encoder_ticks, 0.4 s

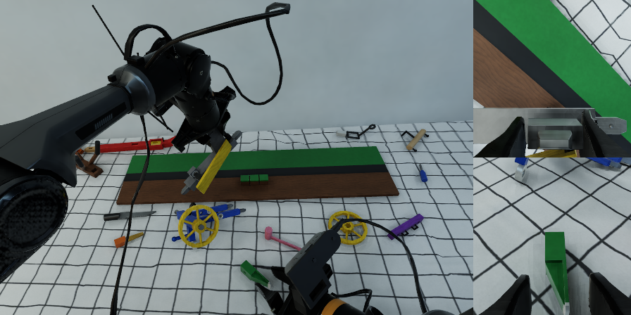R joints 66 103 -21 27 -50 -7, 210 -3 40, 64 59 -49, 69 -72 2, 34. L joints -27 113 -104 9 60 -76, 452 93 166, 41 -8 -91, 64 -69 35, 31. Camera -9 26 550, 72 3 -70, 0 -100 -5
2802,3218,1809,2353,1477,1968,34,1745,3330,869,2147,2727,1182,31

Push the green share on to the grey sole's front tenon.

2804,3236,1810,2346,1457,1985,35,1745,3330,869,2147,2727,1182,21
